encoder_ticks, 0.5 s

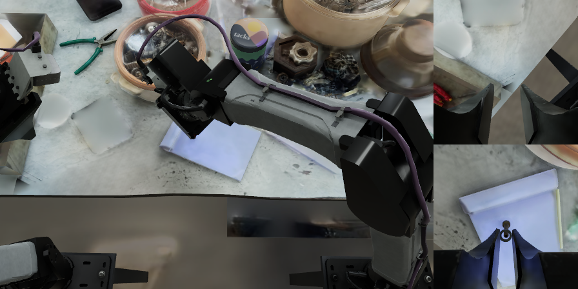R joints 52 119 92 -35 0 2, 296 64 61, 29 37 -88, 76 -64 -2, 15. L joints 15 81 74 -76 21 70, 246 344 166, 20 -32 -93, -84 -55 1, 33. Camera -7 -4 712, 37 1 -93, 1 -100 -1
2635,3401,3098,1648,2047,2069,15,2217,2970,2894,1178,2292,2845,33

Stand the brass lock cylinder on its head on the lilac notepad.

2636,3408,3097,1652,2049,2055,0,2217,2970,2894,1178,2292,2845,34
